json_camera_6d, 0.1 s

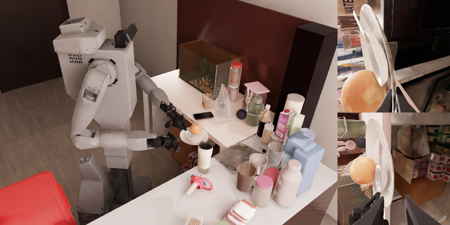R 65 186 1921, 72 7 69, -35 89 28, 25. L 111 118 2053, 59 75 -30, -31 55 78, 5. Camera 1341, 0 -83 -56
{"right": {"position": [0.065, 0.186, 1.921], "rotation": [0.595, 0.447, -0.668, -0.352, 0.892, 0.282], "gripper": 0.025}, "left": {"position": [0.111, 0.118, 2.053], "rotation": [-0.749, 0.366, -0.553, -0.306, 0.550, 0.778], "gripper": 0.005}}

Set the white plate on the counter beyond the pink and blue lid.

{"right": {"position": [0.071, 0.187, 1.928], "rotation": [0.596, 0.451, -0.664, -0.358, 0.890, 0.283], "gripper": 0.026}, "left": {"position": [0.111, 0.118, 2.053], "rotation": [-0.749, 0.366, -0.553, -0.306, 0.549, 0.778], "gripper": 0.000}}
